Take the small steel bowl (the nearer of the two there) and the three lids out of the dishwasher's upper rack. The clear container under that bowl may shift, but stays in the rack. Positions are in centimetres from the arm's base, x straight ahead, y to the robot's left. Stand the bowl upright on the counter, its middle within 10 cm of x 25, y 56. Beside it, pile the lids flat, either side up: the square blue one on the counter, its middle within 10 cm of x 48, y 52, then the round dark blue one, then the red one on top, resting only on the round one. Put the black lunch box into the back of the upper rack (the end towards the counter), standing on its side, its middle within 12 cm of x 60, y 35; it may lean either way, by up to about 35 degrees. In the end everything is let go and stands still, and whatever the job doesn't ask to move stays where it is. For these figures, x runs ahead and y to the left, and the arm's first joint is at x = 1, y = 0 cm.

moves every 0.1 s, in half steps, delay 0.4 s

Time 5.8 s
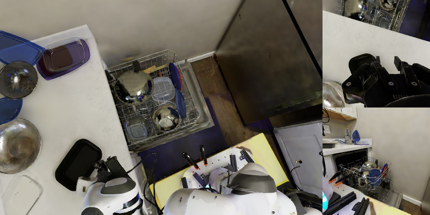C578 R440758234489593534560533427041e558653215

R437518479502482490500
R443514487504486492500
R447510489504486492500
R454510491502488493500
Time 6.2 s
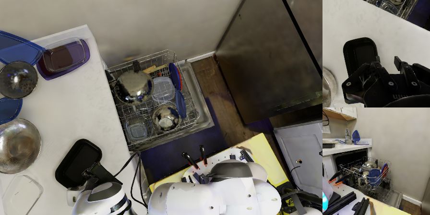C578 R430764227488593534572531438041e548657221

R459508494503490495500
R466504497503492495500
R470502498503492495500
R472500500505494496500
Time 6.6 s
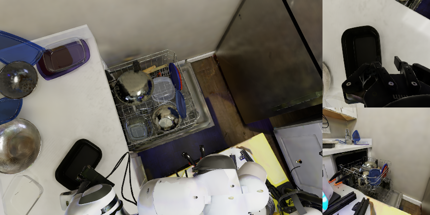C578 R424767224488594533577530443041e541661225

R473498502505494496500
R474500503505494496500
R480498504505496496500
R485496507505496496500
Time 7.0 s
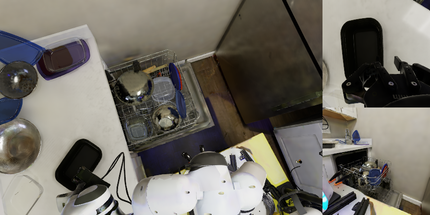C578 R420769223488594532579529445041e537663226

R489492509505498496500
R490490510505498496500
R490490510505498496500
R492490509505498496500
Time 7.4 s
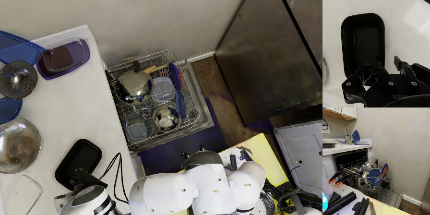C578 R418770222488594532580528447041e535665227

R492492506
R494496505
R497498503
hold
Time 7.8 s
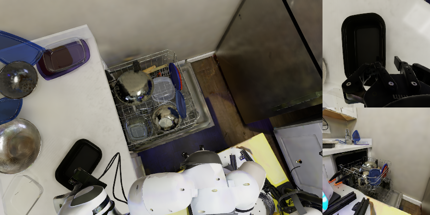C578 R418770222489594533580528447041e534665227

hold
hold
hold
R499524506
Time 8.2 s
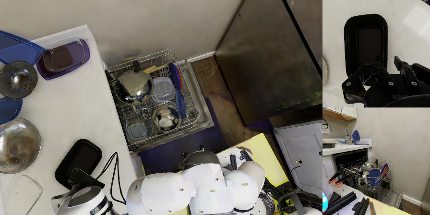C578 R417769223489594534581528448041e533666227

R497544513501500502500
R496546511
R495552509
R491548505497502505500
R490542503496502508500
R490530500496502508500
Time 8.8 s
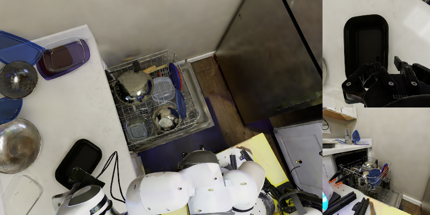C578 R417773225491593535582527449041e532667227

R492526499496502508500
R493524498496504508500
R493522498496504508500
R493524498496504508500
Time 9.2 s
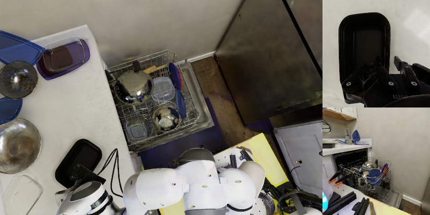C578 R416779227491593535582527450041e529669229

R493524498498504507500
R493524498498502507500
R493520498496502508500
R493512495496504508500
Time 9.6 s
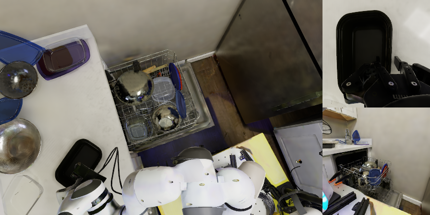C578 R416782228491593535582527450041e528671229

R495508494496504508500
R494504492496504508500
R494504492496504508500
R494504492496504508500
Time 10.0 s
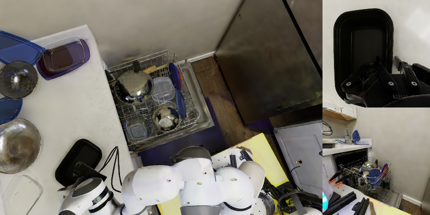C578 R416784229491593535583527450041e527672230

R498504494497502505500
R502504496
R506502498
R506500501
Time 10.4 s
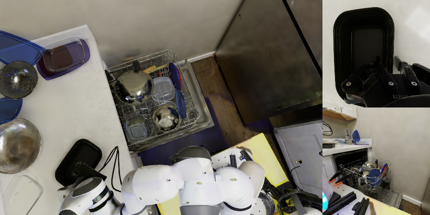C578 R415784228489593535581528449041e527672230

R506498501
R504496502
R503496503
R503496503
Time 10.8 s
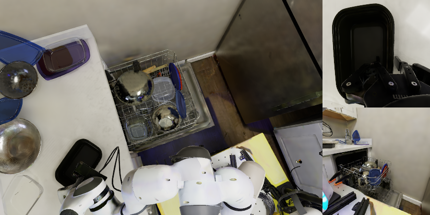C578 R415785228488593534581529448041e527672230

R503496503
R503496503
R504496502
R504496502
R503496500
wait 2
R502500499500500500460
R499502498500500500460
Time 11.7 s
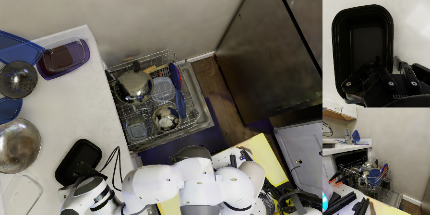C578 R415785228488593534581529448041e527672230

R499502498500500500462
R499500498500500500472
R499500498500500500481
R499500498500500500490
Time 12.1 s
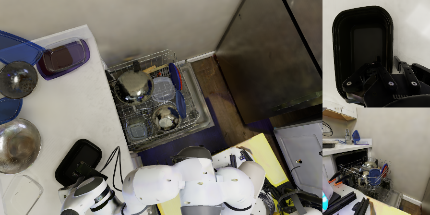C578 R415785228488593534581529449029e528671230

hold
hold
hold
hold
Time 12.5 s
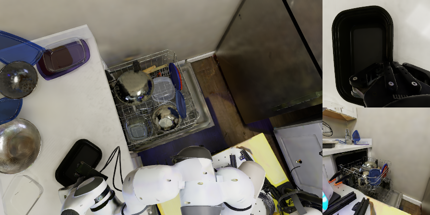C578 R415785228488593534581529449004e528671230

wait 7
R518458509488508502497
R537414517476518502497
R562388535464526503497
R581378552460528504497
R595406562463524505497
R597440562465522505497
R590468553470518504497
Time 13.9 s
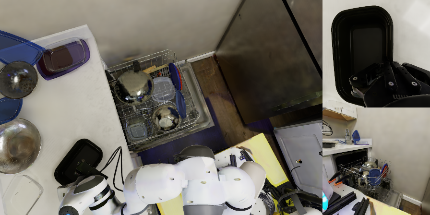C578 R417778229490596525576524439003e533668231

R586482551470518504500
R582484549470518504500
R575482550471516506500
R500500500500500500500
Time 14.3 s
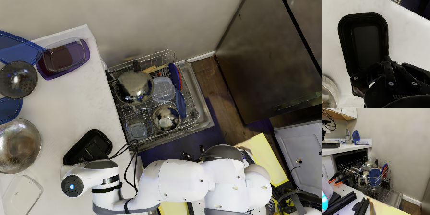C578 R429765239490599508566512426001e547659230

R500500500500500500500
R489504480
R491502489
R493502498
